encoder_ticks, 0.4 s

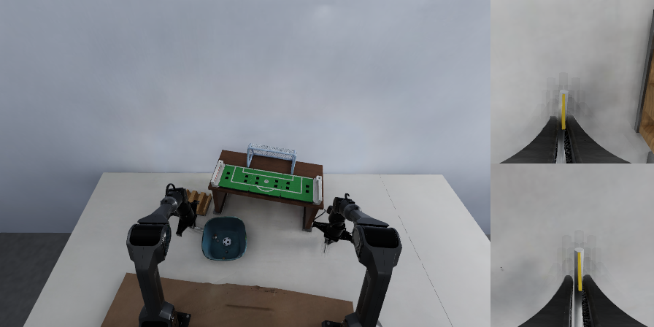R joints -2 120 -72 5 52 15, 343 -299 32, -10 4 -99, -37 -93 0, 5. L joints 10 115 -74 -7 55 -69, 367 289 35, -2 -10 -100, 97 -24 0, 5. Camera -93 33 987, 66 4 -75, 7 -100 1
2024,3412,1228,2099,2636,2223,5,2167,3354,1201,1969,2677,1263,5

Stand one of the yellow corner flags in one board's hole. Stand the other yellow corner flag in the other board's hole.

2040,3247,1317,2092,2596,2209,0,2171,3237,1251,2049,2639,1263,0
